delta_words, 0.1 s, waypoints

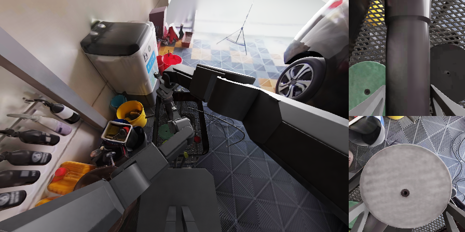R -46 526 462, -15 98 12, 63 1 78, 95. L 6 606 289, -16 88 45, 95 1 32, 57. Base. Camera 656, -1 87 50, 100 1 0

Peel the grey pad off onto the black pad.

R right 1 up 3 away 2 tipaway 0 close 8 L tipaway 0 close 10 B500500500
